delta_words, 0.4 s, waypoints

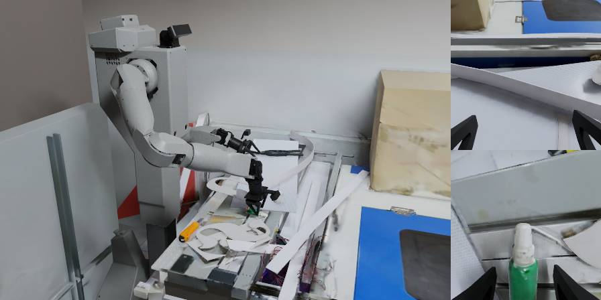R 147 850 1573, 16 98 11, -49 18 -85, 52. L 158 739 1958, 87 36 -33, -34 -2 -94, 89. Camera 890, 0 34 94, 100 0 0

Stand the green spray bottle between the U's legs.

R left 3 down 20 away 7 tipleft 1 close 3 L close 1
